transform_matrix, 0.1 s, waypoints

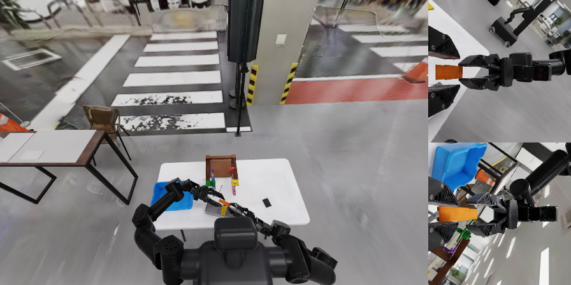R 332 -35 249, 54 83 13, 64 -51 57, 22. L 356 23 276, -30 -85 -43, -64 51 -57, 36. Camera -84 47 1376, 65 1 -76, -2 -100 -3
right matrix: -0.538 0.644 0.544 0.332 0.223 -0.513 0.829 -0.035 0.813 0.567 0.132 0.249; gripper: 0.022
left matrix: -0.705 -0.644 -0.297 0.356 -0.106 0.510 -0.853 0.023 0.701 -0.570 -0.428 0.276; gripper: 0.036

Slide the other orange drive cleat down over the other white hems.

right matrix: -0.539 0.644 0.543 0.332 0.223 -0.512 0.829 -0.035 0.813 0.568 0.132 0.249; gripper: 0.000
left matrix: -0.705 -0.643 -0.300 0.353 -0.105 0.512 -0.853 0.019 0.702 -0.570 -0.428 0.273
